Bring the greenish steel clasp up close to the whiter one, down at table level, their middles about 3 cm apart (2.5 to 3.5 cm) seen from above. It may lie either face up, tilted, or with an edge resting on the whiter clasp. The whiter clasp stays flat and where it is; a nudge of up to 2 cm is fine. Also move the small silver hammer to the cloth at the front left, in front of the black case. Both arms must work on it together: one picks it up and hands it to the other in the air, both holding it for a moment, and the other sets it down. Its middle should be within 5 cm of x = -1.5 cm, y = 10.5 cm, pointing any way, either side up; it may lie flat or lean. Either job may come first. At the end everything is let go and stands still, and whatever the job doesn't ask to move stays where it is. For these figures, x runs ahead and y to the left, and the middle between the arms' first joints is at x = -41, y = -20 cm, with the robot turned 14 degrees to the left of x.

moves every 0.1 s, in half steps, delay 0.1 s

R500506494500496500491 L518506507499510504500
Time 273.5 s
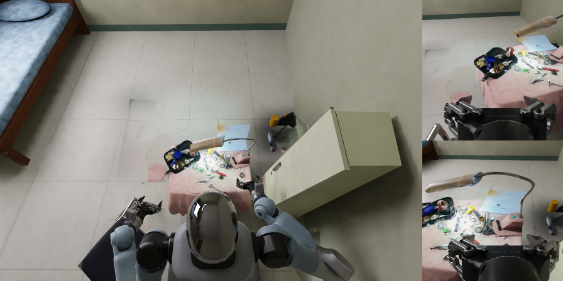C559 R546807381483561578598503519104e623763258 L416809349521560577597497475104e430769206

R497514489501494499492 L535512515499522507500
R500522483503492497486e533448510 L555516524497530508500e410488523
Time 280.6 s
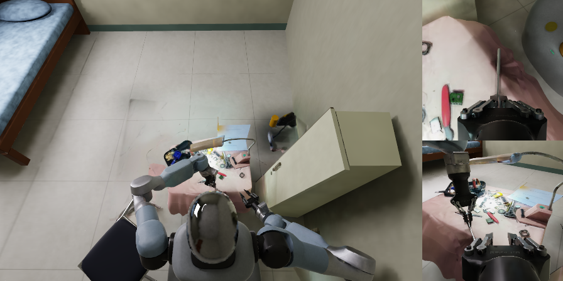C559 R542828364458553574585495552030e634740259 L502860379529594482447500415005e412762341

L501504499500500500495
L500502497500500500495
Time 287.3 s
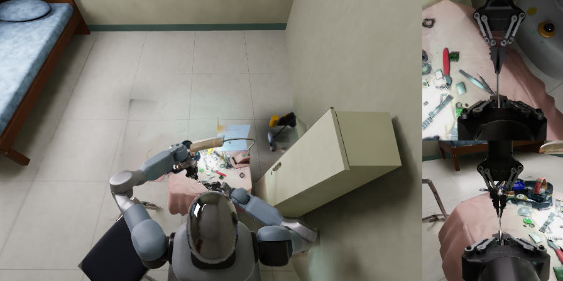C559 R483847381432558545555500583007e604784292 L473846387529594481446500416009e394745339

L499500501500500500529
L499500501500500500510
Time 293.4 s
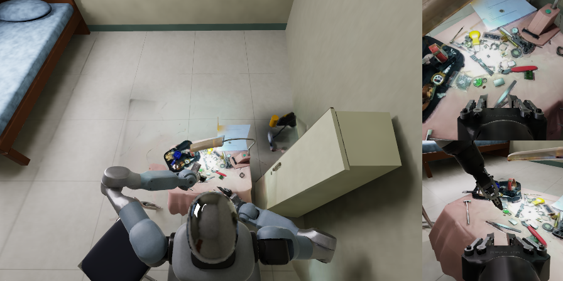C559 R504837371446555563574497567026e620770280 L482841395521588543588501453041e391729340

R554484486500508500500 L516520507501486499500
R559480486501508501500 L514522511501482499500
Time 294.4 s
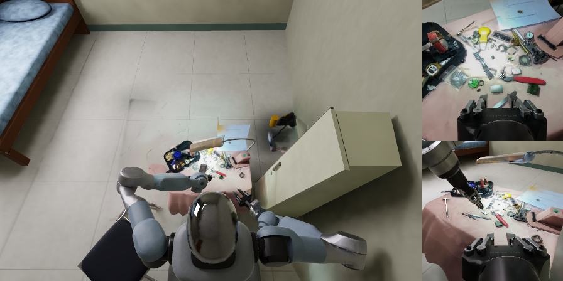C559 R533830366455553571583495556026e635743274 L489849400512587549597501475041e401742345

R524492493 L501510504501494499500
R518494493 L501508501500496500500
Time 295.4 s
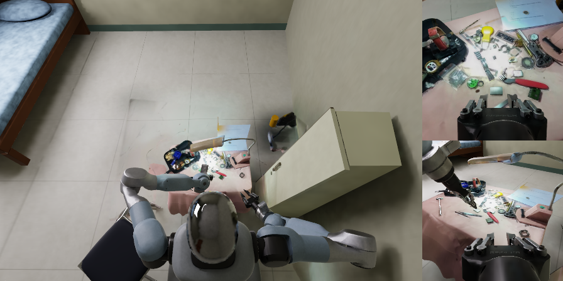C559 R542828364458553573585495553026e637732275 L489852401509586550598501481041e404744346

hold
hold
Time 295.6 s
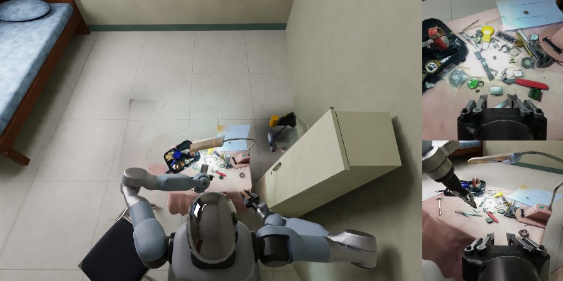C559 R542828364458553573585495553026e637732275 L489852401509586550598501481041e404745346

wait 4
L503510511506500497500
L504518518510500499500
L499520510507502501500
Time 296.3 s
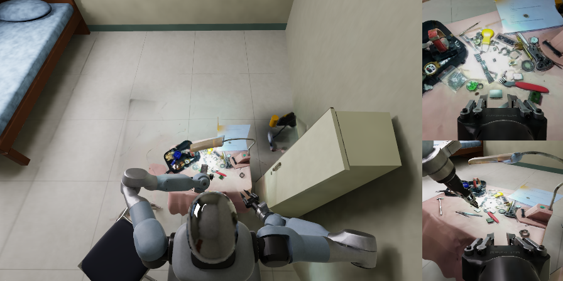C559 R542828364457553573585495553026e637732275 L490853403510585552598500482041e404746345

L500520506
L499518507503500500500
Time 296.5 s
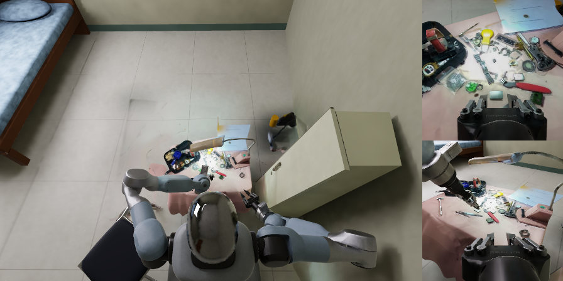C559 R542828364457553573585495553026e637732275 L490855404510584554598501481041e405747345

L497516506
L499516501501502499500
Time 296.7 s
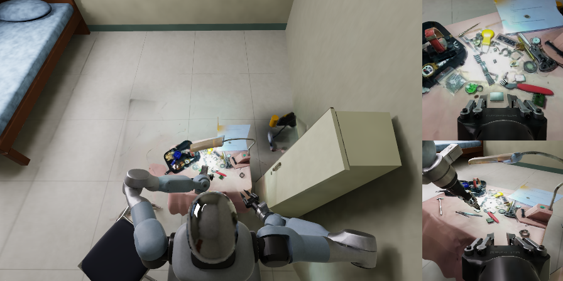C559 R542828364457553573585495553026e637732275 L490856405510583555598501481041e406748345

L499508501
L496510499
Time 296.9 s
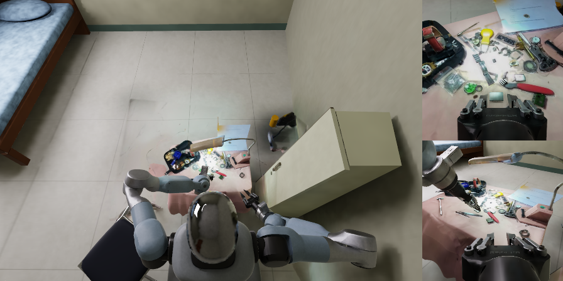C559 R542828364457553573585495553026e637732275 L490857405511583555598500481041e406748345

L497512500
L497516500
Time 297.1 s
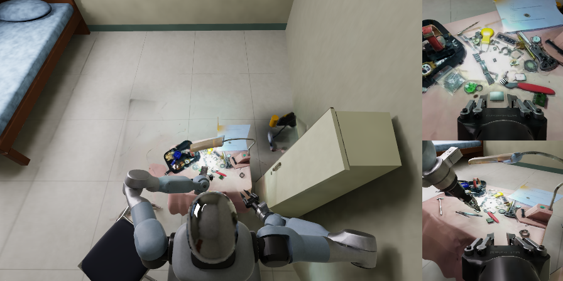C559 R542828364457553573585495553026e637732275 L490858405511583555598500481041e406749345

L500510500501500501460
L499504499501500501460
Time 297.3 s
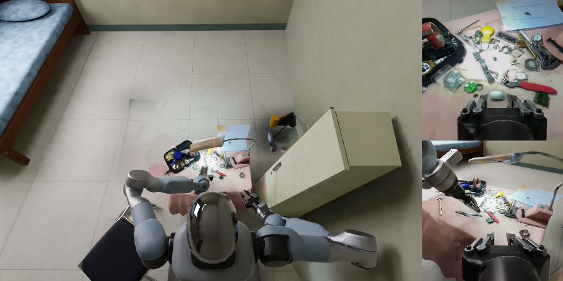C559 R542828364457553573585495553026e637732275 L490859405511583555598500481035e406749345

L500502497500500500472
L499502499500500500472
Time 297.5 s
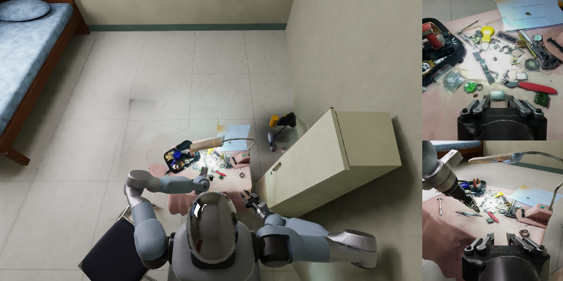C559 R542828364457553573585495553026e637732275 L490859405510582556598500481029e407750345

L499502499499502501472
hold
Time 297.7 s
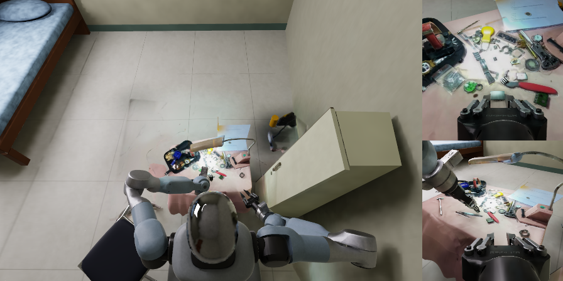C559 R542828364457553573585495553026e637732275 L490859405510582556598500481029e407750345

L501480501
L503458503
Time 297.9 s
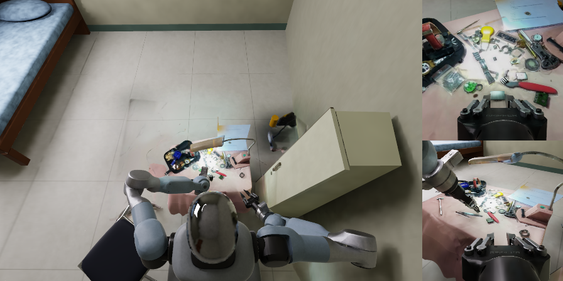C559 R542828364457553573585495553026e637732275 L490859405510583555598501481029e406749345

L520438525501498499490
L534432542
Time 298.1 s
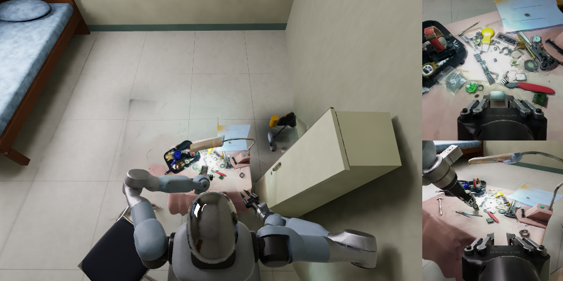C559 R542828364457553573585495553026e637732275 L490855405510583555598501481029e406747346

L545458554504498499490e531506514
L540490554e540524511
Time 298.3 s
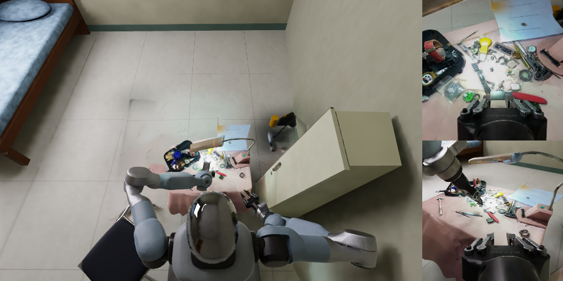C559 R542828364457553573585495553026e637732275 L494849410510583555598501482029e408746347

L531510539500496500490
L520516531500494500490
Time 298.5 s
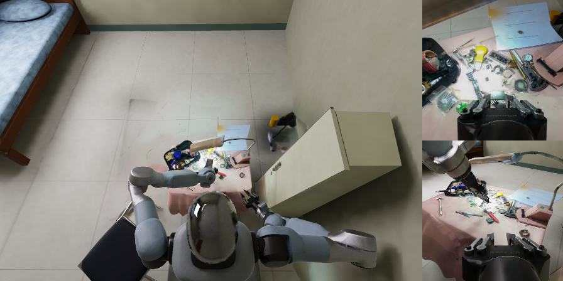C559 R542828364457553573585495553026e637732275 L498849414509582556598501483029e412748348

L514518523
L509522514
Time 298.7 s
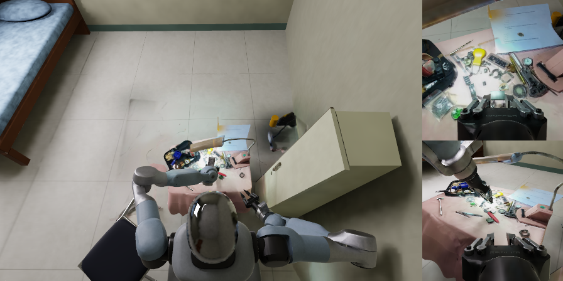C559 R542828364457553573585495553026e637732275 L500851417508582556599501484029e415750349

L507518513503498500490
L504512510
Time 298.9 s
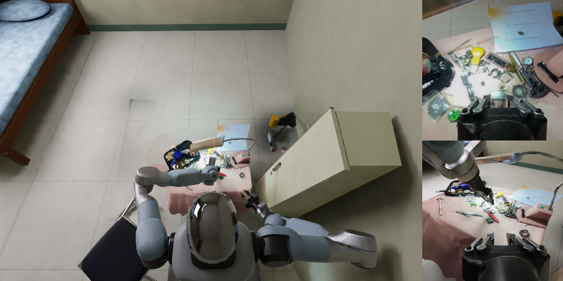C559 R542828364457553573585495553026e637732275 L501853419508582557599500485029e417751349

L504514501
L501510504
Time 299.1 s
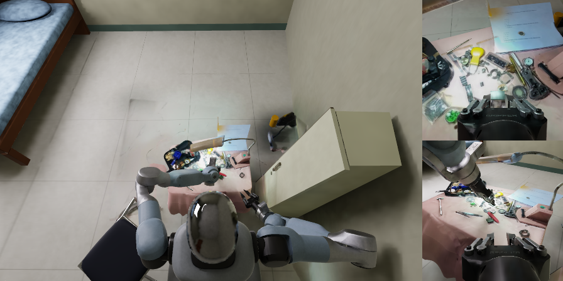C559 R542828364457553573585495553026e637732275 L501854419508582557599501486029e418752349

L503512503
L501512504e504518493
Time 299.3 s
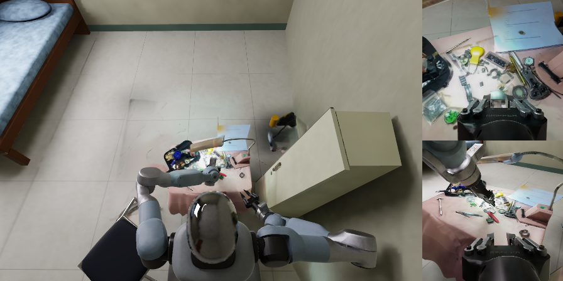C559 R542828364457553573585495553026e637732275 L501855419508582557599501486029e419753349

L503512503e506520491
L501508501
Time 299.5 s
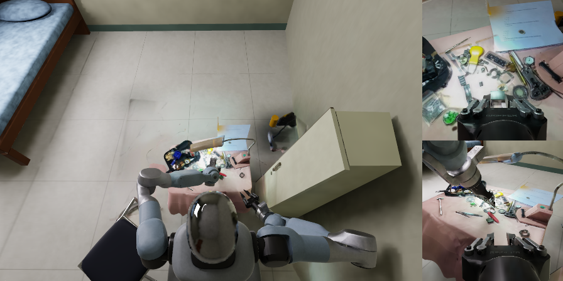C559 R542828364457553573585495553026e637732275 L502857419508581558599501486029e419754349

hold
L503496503
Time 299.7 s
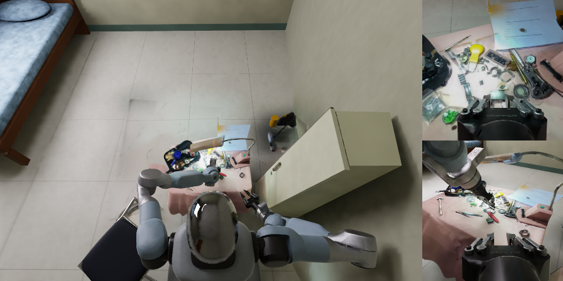C559 R542828364457553573585495553026e637732275 L501857419508582557599501486029e419755348

L504496501
L504498501
hold
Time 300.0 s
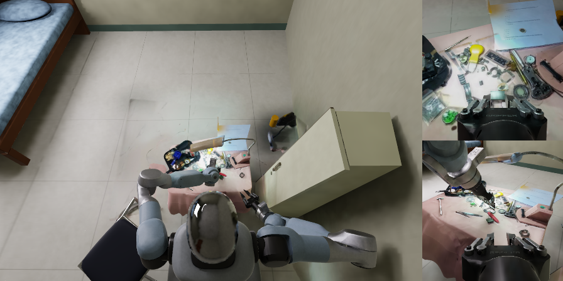C559 R542828364457553573585495553026e637732275 L502857420508582557599501486029e419755348

hold
hold
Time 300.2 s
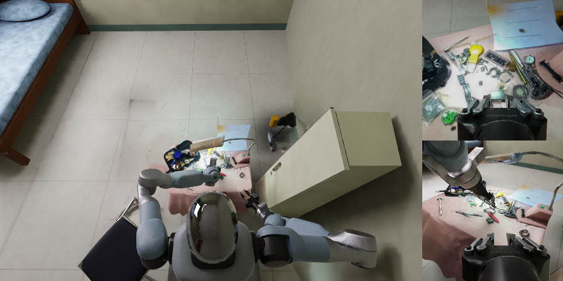C559 R542828364457553573585495553026e637732275 L502857420508581557599501486029e419755348

L500502500
L499506499
L499508499
L497508497
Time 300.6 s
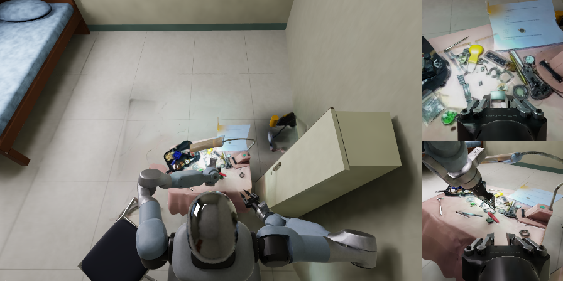C559 R542828364457553573585495553026e637732275 L502858420508581557599501485029e419755348

L499506499
L499504499
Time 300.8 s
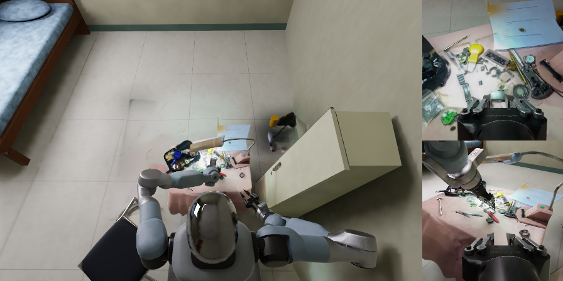C559 R542828364457553573585495553026e637732275 L502858420508581557599501485029e420755348

L499502499500498500514
L499502499500498500511
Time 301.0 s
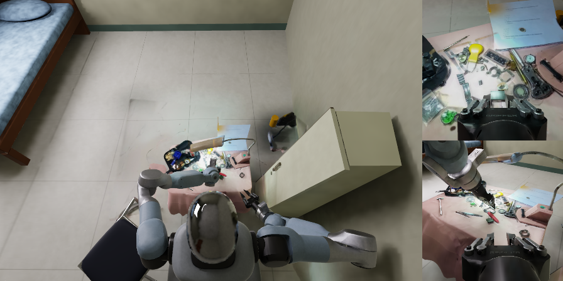C559 R542828364457553573585495553026e637732275 L502858420508581557599501486029e420756348

L500502497500500500508
hold
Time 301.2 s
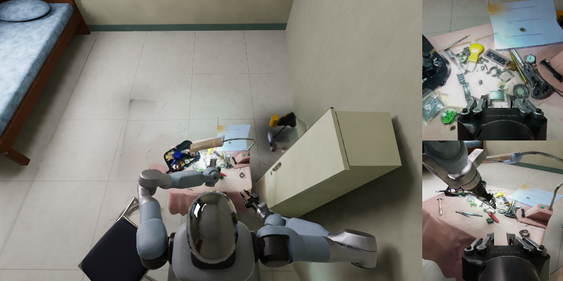C559 R542828364457553573585495553026e637732275 L502858420508581558599501486038e420756348

hold
hold
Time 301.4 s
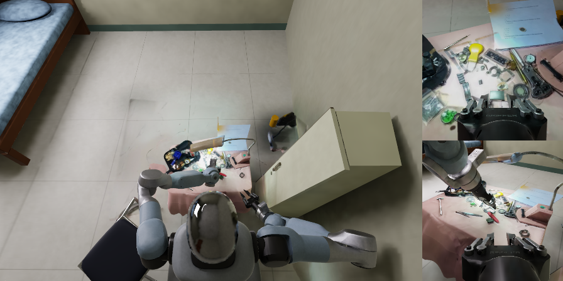C559 R542828364457553573585495553026e637732275 L502858419508581558599501486038e420756348

hold
L499484496
L499468493
L500448486
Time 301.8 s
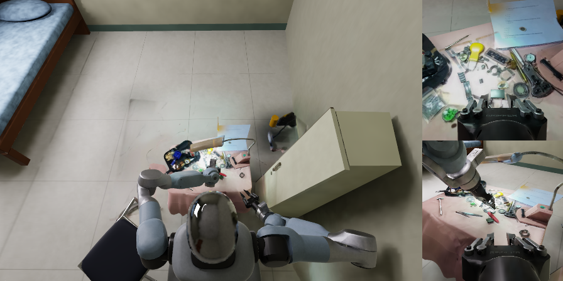C559 R542828364457553573585495553026e637732275 L501857418507582557599501486038e419755348

L498438476
L498438462e466492489
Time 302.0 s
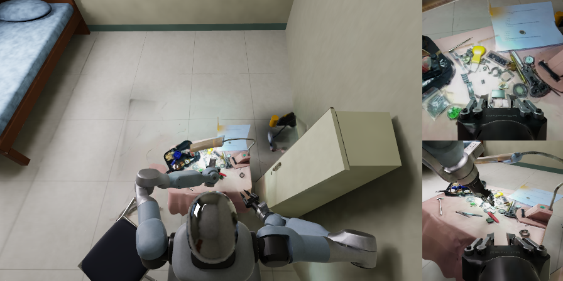C559 R542828364457553573585495553026e637732275 L500852416507582557599501486038e416753348

L498442453e465498485
L501454450
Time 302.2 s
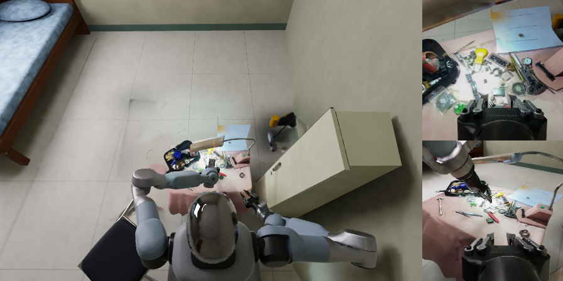C559 R542828364457553573585495553026e637732275 L499846413507581558599501487038e412752347

L501460456
L503474477
